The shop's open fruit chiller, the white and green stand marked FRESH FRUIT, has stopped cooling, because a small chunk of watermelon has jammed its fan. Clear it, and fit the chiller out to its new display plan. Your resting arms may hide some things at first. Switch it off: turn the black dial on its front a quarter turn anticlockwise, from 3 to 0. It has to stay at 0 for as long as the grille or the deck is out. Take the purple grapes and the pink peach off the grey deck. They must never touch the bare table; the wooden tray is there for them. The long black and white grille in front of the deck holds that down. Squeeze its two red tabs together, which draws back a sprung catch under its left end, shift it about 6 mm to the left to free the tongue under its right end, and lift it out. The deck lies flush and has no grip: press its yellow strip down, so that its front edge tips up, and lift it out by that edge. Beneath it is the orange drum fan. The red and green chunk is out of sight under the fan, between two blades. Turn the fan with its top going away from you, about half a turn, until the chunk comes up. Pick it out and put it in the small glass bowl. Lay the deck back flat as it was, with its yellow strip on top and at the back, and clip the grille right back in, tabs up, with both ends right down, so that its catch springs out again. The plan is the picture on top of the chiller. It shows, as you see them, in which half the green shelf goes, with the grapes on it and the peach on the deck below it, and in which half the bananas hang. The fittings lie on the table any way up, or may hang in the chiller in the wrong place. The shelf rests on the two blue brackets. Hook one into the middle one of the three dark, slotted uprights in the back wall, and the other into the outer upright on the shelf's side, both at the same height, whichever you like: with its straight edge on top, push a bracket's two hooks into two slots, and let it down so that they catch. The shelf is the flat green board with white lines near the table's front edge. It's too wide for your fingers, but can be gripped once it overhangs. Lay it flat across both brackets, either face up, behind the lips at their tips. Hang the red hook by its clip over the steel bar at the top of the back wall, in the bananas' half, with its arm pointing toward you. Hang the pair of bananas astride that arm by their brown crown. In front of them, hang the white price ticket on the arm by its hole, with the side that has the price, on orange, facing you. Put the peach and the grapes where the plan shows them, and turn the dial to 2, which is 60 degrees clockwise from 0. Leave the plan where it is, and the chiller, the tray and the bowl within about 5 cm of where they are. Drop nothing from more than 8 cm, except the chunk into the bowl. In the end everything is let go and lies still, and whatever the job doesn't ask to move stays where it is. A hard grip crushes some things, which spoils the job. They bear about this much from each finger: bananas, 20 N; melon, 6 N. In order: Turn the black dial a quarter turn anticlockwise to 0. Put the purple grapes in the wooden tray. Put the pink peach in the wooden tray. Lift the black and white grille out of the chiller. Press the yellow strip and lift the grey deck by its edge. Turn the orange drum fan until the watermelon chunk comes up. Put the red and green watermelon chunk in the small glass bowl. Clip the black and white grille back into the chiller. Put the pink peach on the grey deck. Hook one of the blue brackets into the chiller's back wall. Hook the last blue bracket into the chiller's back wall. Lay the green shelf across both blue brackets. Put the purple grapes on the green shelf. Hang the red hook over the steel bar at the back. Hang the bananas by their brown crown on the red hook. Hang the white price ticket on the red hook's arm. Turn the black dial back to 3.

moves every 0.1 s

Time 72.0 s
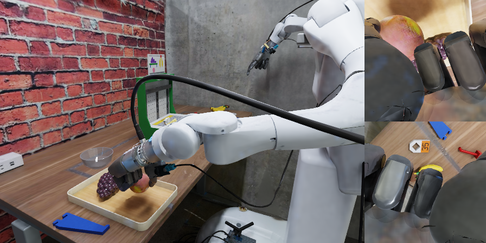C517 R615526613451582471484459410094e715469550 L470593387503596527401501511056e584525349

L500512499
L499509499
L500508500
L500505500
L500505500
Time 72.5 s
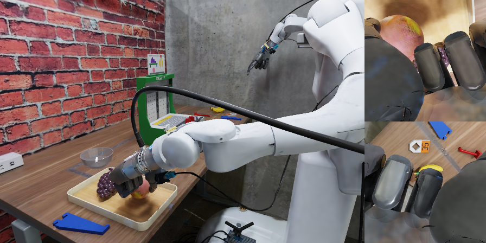C517 R615526613451582471484459410094e715469550 L470597386503596527401501511056e583526350

L499506500
L500508500
L500505500
L500503500500501500526
L500501500500501500526
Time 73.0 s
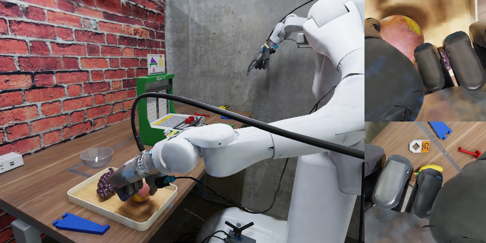C517 R615526613451582471484459410094e715469550 L470599386504596527401501511064e582526350

L499500499500500500522
hold
hold
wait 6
L500485499
L500471498
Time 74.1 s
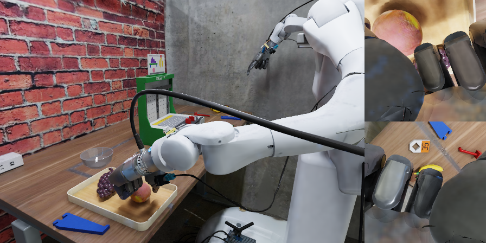C517 R615526613451582471484459410094e715469550 L470596386504596528401501511075e583526350

L501465501499502502500
L503467504498503502500
L507478518497508503500
L510487529496512505500
L511494527497512505500
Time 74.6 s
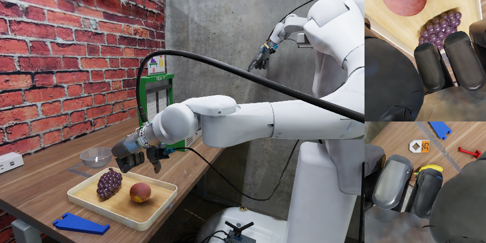C517 R615526613451582471484459410094e715469550 L471584392501597524402496520075e584523347

L512496528497512505500
L512496532496513505500
L512496531497512504500
L511496531497512504500
L511495533497513505500
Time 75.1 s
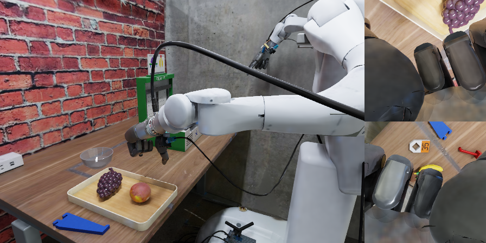C517 R615526613451582471484459410094e715469550 L476581407497598519410489542075e583522347

L510494532498512505500
L510495532497512505500
L511495534496513506500
L511494532497512505500
L511494532497512505500
